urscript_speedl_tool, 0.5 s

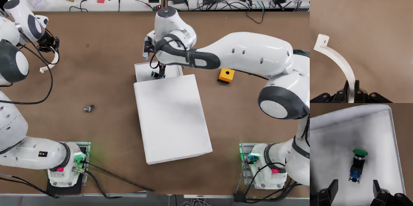R 23 881 488, -2 99 -13, 6 13 99, 64. L -616 948 649, -1 100 1, 84 0 54, 8. Camera 1056, -2 95 32, 100 2 0

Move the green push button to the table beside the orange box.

speedl(in_tool([0.000, 0.000, 0.000, 0.00, 0.01, 0.00]), a=5) # right
rq_move(63) # right
speedl(in_tool([0.000, 0.000, 0.000, 0.00, 0.00, 0.00]), a=5) # left
rq_move(254) # left
